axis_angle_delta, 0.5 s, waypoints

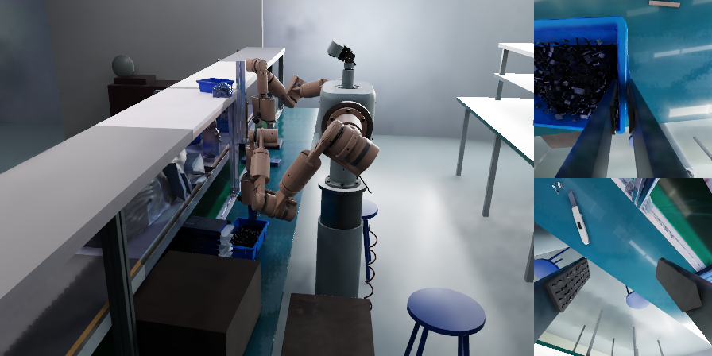R 359 -430 268, -5 1 -100, 63 -77 -4, 82. L 332 88 84, 0 0 -100, -14 -99 0, 8. Camera 41 1769 873, 13 -93 -34, -99 -14 0

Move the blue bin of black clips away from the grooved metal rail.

right position: 0.0 0.0 0.0; rotation: -0.70 0.70 0.13 0.1
left position: 0.0 -0.2 -1.7; rotation: -0.38 -0.10 -0.92 0.6; gripper: 0.0
